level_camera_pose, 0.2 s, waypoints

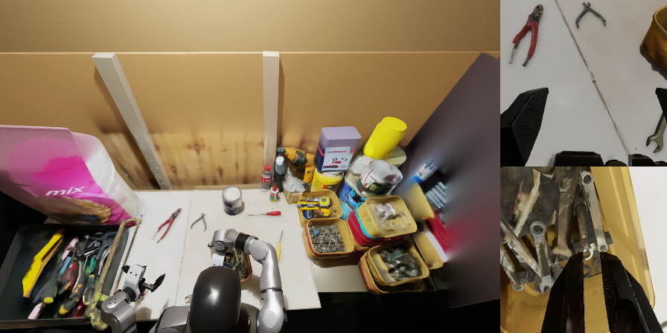R -109 962 305, -8 99 -7, -99 -7 11, 11. L -345 864 221, 30 59 75, 94 -4 -34, 82. Camera 1051, 2 75 66, 100 -2 0
R473741326492599493401493511011 L414716305530559575594496466082

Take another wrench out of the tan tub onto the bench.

R474744327494600496400494507011
